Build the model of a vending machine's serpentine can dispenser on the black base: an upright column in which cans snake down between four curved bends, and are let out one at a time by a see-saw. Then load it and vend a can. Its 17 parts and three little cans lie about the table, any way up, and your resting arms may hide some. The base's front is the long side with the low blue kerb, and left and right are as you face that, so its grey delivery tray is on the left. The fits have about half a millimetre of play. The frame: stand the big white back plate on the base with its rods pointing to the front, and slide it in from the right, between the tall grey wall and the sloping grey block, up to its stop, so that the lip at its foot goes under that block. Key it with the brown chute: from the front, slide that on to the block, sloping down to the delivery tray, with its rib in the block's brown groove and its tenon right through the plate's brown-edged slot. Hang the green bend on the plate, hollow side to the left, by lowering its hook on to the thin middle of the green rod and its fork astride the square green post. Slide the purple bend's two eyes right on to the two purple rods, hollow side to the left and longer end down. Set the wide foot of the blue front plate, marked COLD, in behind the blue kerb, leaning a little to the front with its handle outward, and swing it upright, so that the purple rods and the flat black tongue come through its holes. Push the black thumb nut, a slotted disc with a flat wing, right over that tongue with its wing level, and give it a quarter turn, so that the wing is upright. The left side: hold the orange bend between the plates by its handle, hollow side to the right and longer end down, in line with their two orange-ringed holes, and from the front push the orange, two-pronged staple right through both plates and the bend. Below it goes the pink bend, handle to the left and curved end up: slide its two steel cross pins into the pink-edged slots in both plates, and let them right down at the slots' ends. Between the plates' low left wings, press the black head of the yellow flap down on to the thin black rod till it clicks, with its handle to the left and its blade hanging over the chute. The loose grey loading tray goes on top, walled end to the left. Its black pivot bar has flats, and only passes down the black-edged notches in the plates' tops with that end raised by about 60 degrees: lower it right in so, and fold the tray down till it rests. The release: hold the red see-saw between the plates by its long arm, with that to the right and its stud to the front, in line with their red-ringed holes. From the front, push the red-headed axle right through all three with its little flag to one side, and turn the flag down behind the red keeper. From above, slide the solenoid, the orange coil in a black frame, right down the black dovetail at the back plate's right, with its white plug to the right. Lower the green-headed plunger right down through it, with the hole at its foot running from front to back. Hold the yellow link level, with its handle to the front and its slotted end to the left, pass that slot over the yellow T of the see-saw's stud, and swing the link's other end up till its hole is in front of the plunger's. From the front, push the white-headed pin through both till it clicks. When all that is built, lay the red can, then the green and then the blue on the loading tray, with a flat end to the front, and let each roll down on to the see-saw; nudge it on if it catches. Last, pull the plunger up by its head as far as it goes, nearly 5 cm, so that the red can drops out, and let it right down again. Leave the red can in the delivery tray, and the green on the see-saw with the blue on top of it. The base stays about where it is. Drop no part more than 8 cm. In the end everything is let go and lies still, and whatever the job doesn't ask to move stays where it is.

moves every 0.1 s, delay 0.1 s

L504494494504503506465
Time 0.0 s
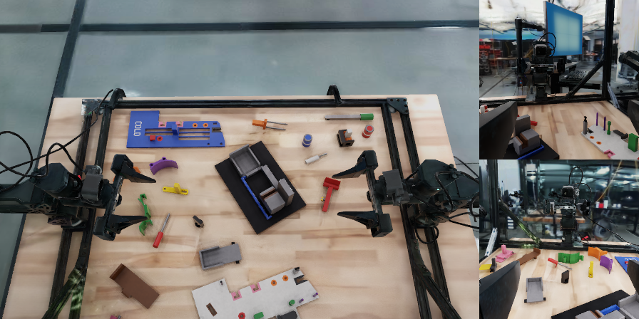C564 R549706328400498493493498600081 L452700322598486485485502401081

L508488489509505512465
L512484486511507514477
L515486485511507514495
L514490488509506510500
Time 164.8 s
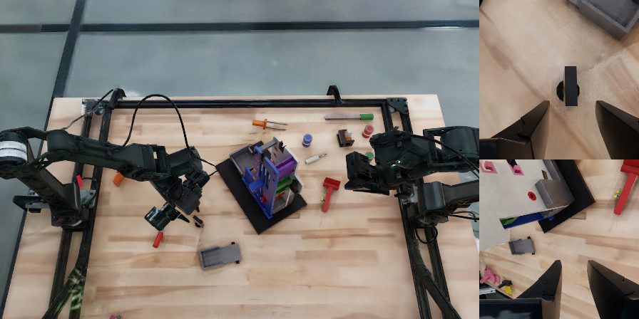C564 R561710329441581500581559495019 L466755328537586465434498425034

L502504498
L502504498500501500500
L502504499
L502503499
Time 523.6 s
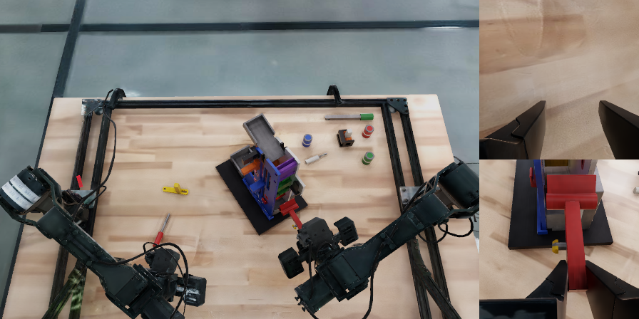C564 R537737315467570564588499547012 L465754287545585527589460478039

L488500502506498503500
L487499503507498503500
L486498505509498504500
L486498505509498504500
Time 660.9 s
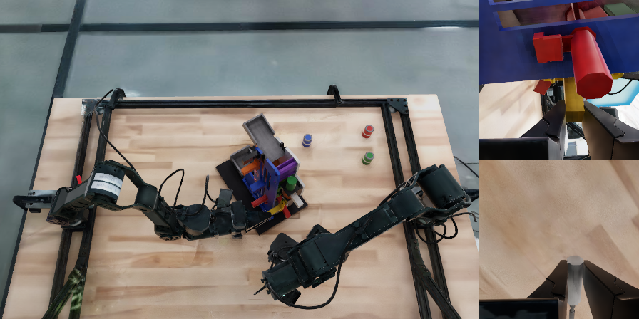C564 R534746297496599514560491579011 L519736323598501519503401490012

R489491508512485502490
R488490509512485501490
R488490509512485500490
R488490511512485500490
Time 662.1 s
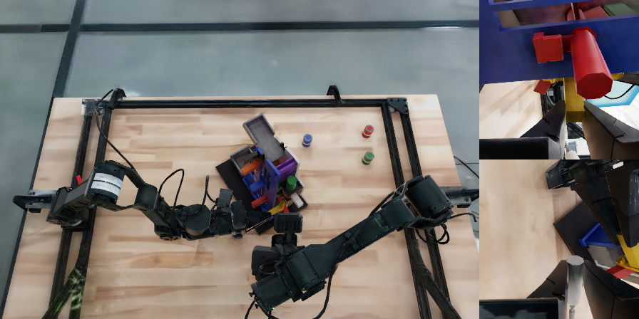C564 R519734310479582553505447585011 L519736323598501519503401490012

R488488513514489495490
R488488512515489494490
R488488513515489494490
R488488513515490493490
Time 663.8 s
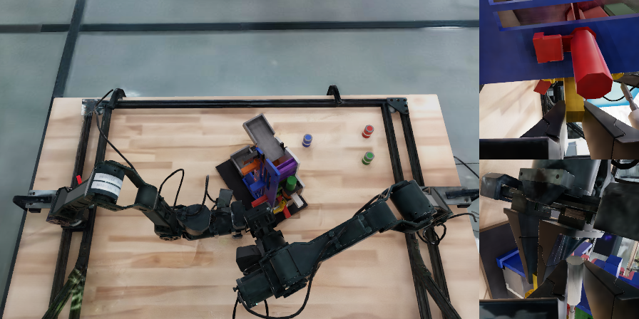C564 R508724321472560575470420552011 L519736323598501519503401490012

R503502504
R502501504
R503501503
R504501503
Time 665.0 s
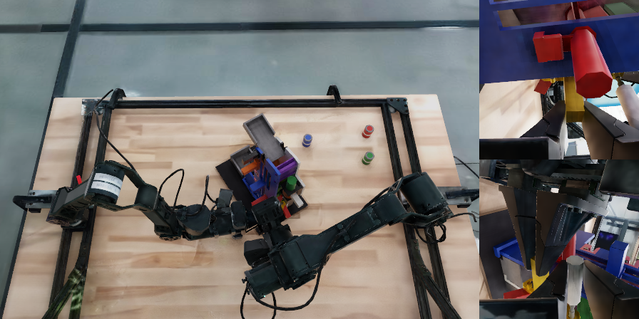C564 R512724324472560575470420553011 L519736323598501519503401490012

R503501502
R503501502
R504500503
R503501502
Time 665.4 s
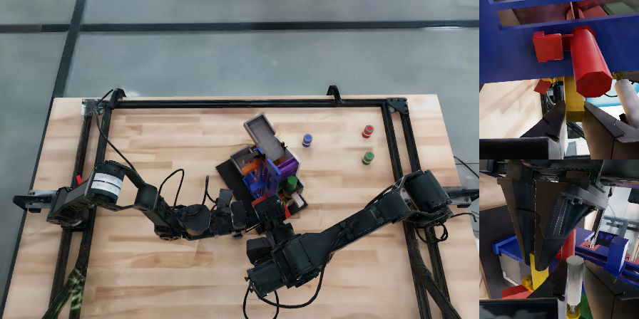C564 R513724325472560575470420552011 L519736323598501519503401490012

R503501502
R504501502
R504501502
hold
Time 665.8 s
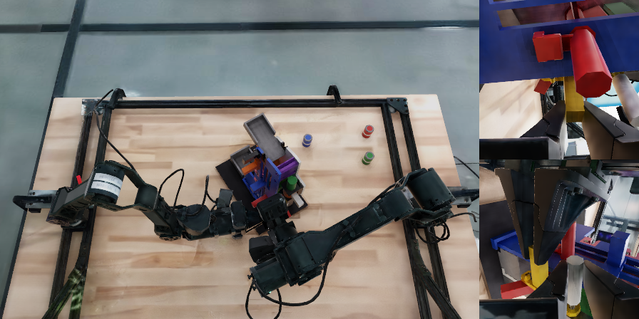C564 R515724326472560575470420552011 L519736323598501519503401490012

hold
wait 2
R501501501 L500500500500500500514
R502500501 L500500501500500500510
R503500501 L500501500500500500508
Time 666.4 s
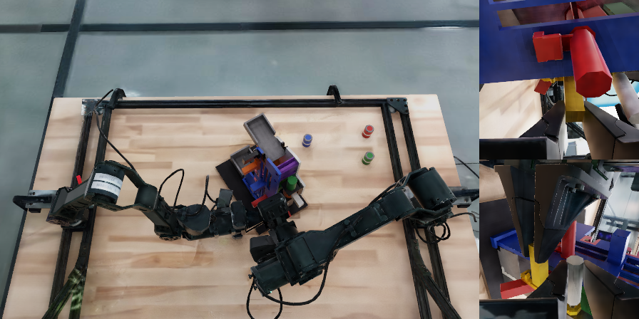C564 R515724326472560575470420552011 L519736323598501519503401490017

R503501502
R503500501
R503500502
R503500501
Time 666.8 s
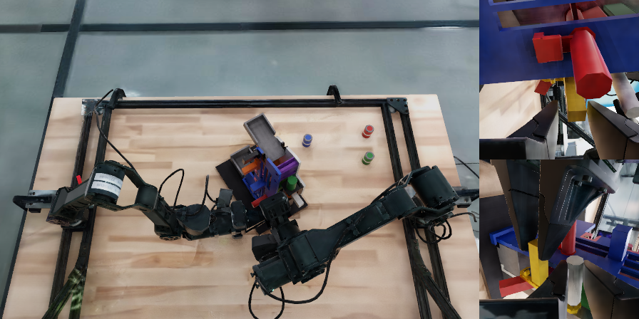C564 R516724327472560575469420552011 L519736323598501519503401490022

R502500501
R503500501
R503500502
R502500502
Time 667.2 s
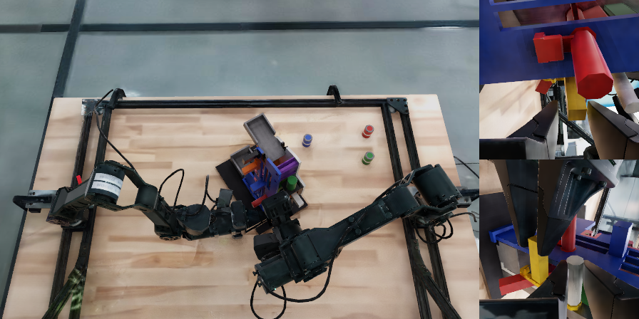C564 R517724327472560575470420552011 L519736323598501519503401490022

hold
hold
hold
R501500501500500500514
R501501501500500500510
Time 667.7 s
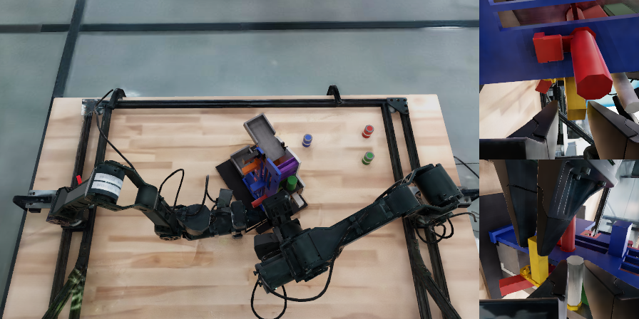C564 R517724327471560575471420553012 L519736323598501519503401490022

R501501500500500499508
hold
hold
hold
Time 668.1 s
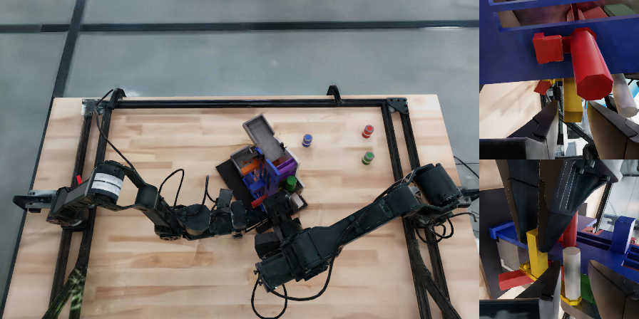C564 R518724328473560575469421553021 L519736323598501519503401490022

R502497496 L494500499500500502500
R504493492 L488500498499500504500
R504491489 L486499497499500505500
R502495494 L491499498499500503500
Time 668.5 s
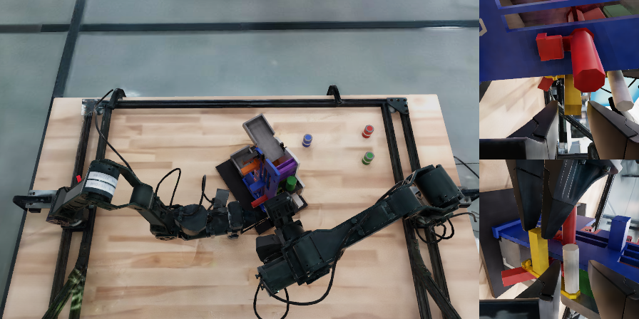C564 R519722326472560575469421553021 L516736323598505519507401490022

R505489487499500500500 L492492496500502508500
R509481479498499501500 L489486492501504514500
R509480481496498501529 L491486493501504512500
R506485490496497501529 L494492496501503507500
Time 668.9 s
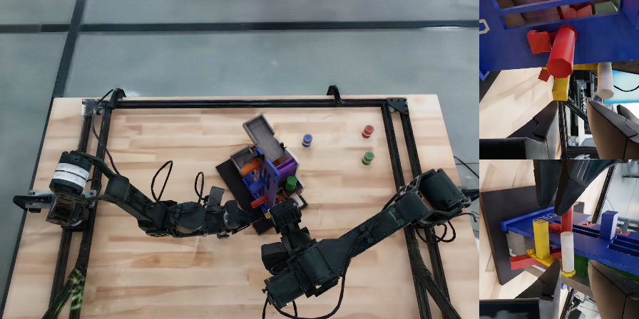C564 R521717320471561574470421554026 L512733321597518517519402490022

R504487494496497501518 L497491498501502504500
R505487493496497501500 L497492498501502505500
R505488493496497501500 L497492498500502505500
R505487493495498501500 L497493498500502505500
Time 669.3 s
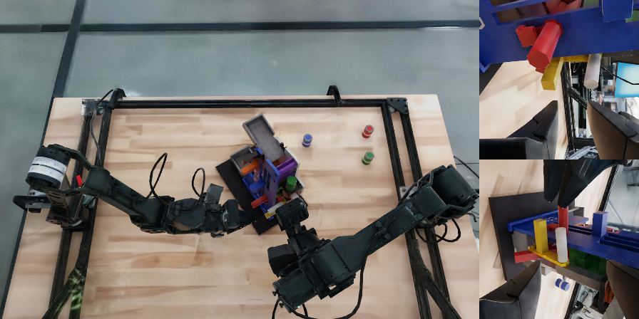C564 R523712317467565569469424557049 L510730320596525514526404488022

R504487493495498501500 L497492497500502505500
R503491494497498500500 L498494498501502503500
R511478490493494502500 L487486497501504508500
R519463484487490503500 L475478496501506515500
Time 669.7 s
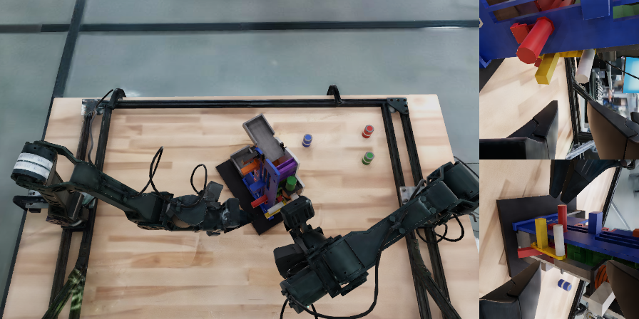C564 R525707314465569563468427561049 L509727319595531511532406487022

R517467488489491503500 L476482498501505513500
R511481497494496501500 L483489499500503507500
R508489501496498501500 L487492500500502504500
R509487501496498501500 L487493499500502505500
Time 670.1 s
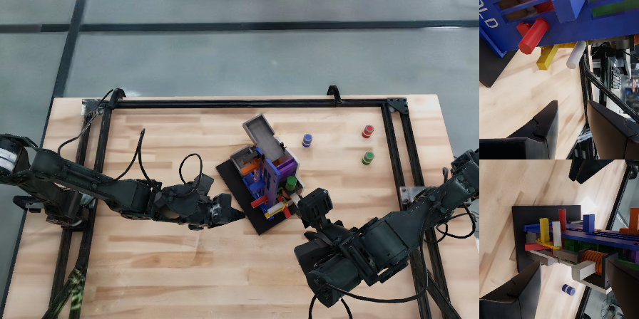C564 R530697311457575551464434566049 L500722318589545506545412484022

R509487501496498501500 L487493500500502505500
R509488501496497501500 L487493500500502505500
R508488501496497501500 L487493499500502505500
R506491501497499501500 L491494499500501503500
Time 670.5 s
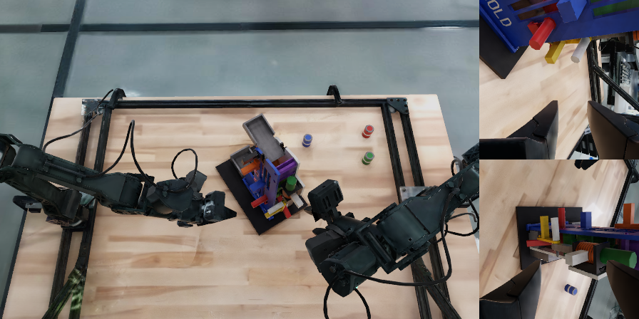C564 R534692312454577545463438569049 L495719318586551503551415483022

R504493505 L490495500500501502500
R505494510499502501500 L488495501500501503500
R506495513499503500500 L485496501500501504500
R506495513499503500500 L486495500500501504500
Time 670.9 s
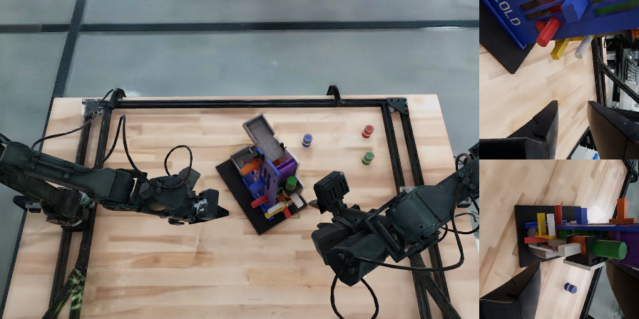C564 R535689314454577544464439571049 L490717318584555502554418483022

R505495513499503501500 L486494500499501504500
R505494513499503501500 L486494500499502504500
R506495514499503500500 L486495501500502504500
R505496510 L490497500
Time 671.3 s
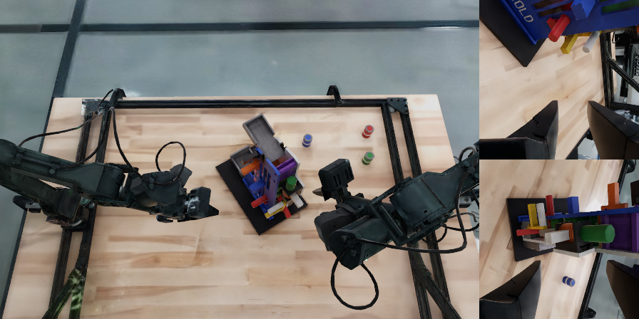C564 R538687320455578545468440573049 L484716317580560500559421482022

R503498510500503500500 L489496500500501502500
R503499512500504500500 L487496501500501503500
R503498515500505500500 L485497501500501503500
R503498515500505500500 L486496500499501503500
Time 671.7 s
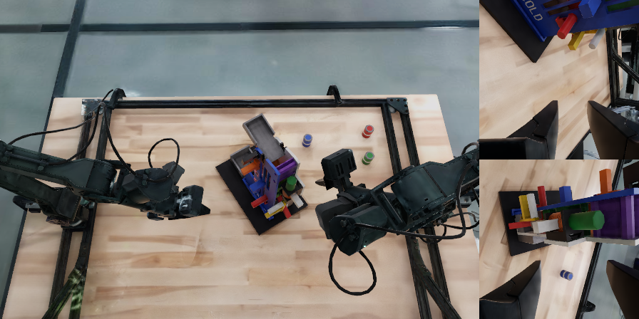C564 R539686324458578546471440575049 L479714318578563499561423481022

R503499515500506500500 L486496500499501503500
R503499515501506501500 L486497500500501504500
R504498515501505501500 L485497501500501503500
R503498512501504500500 L488497501500501502500
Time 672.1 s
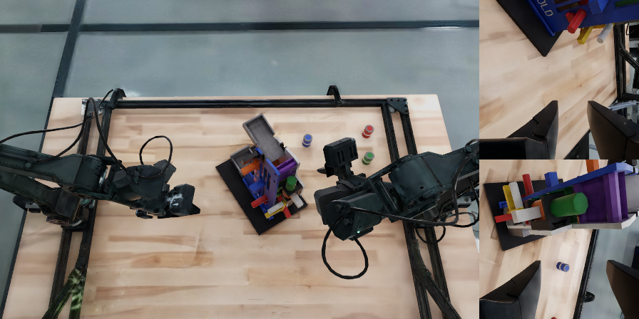C564 R540686330461577550477440576049 L474713318575566497565426481022

R502499512500504500500 L488498500499501503500
R503499513500505501500 L487498501500501503500
R503500515501505500500 L485497501500501503500
R504499515501506500500 L485497501500501503500
